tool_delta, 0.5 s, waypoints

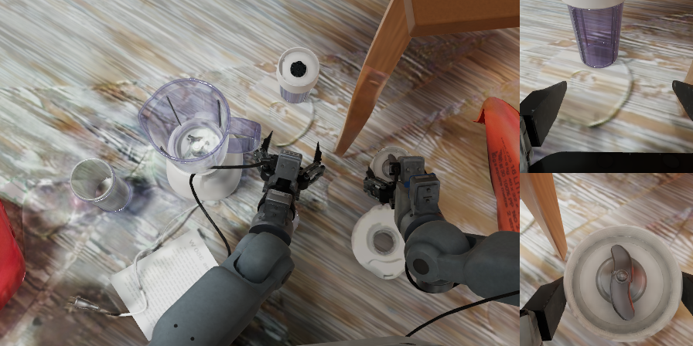R 253 1241 253, -6 79 61, 100 1 8, 85. L 69 1255 315, 21 48 85, 97 0 -24, 91. Camera 1333, 0 98 19, 100 0 0

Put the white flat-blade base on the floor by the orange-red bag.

R481529544497500502460 L504491521505500497499
